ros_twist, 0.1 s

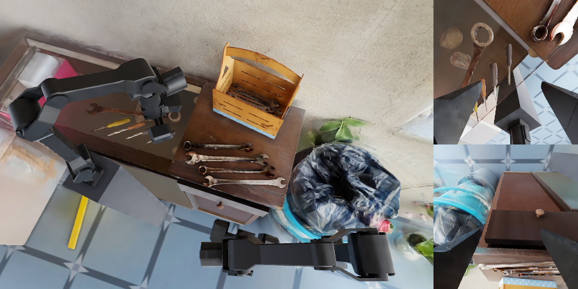R -17 -149 18, 37 -2 -93, -1 100 -2, 85. L 199 213 111, -5 5 -100, -77 -64 1, 86. Camera -97 -82 881, 35 11 -93, 31 -95 0

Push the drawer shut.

finished: true
